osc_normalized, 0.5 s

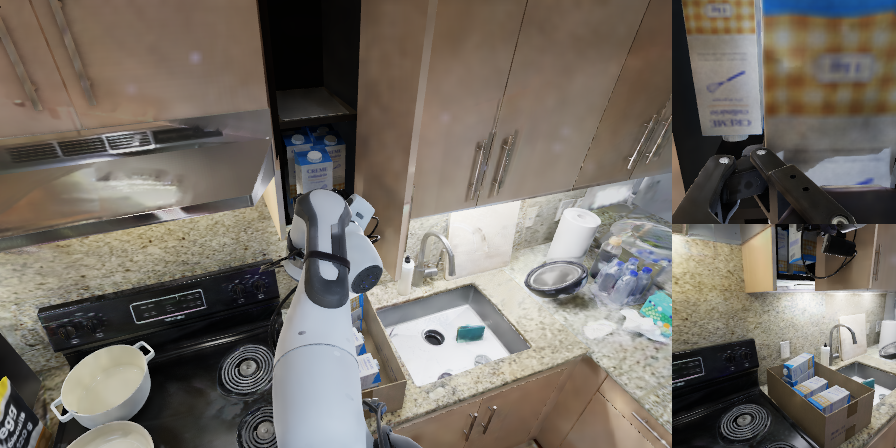R 566 63 731, 99 13 1, -13 99 1, 67. Camera -253 157 1198, 81 -15 -57, -18 -98 -1

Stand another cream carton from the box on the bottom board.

[0.000, -0.002, 0.001, 0.000, 0.000, 0.000, 0.35]
